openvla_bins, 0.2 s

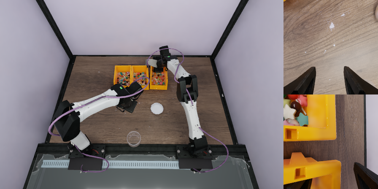R 87 -212 1163, -42 0 91, 0 -100 0, 59. L -82 71 916, 1 28 96, 91 40 -13, 42. Camera 953, 0 -50 -86

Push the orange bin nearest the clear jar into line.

130 119 78 136 128 137 104 127 168 112 114 129 151 123
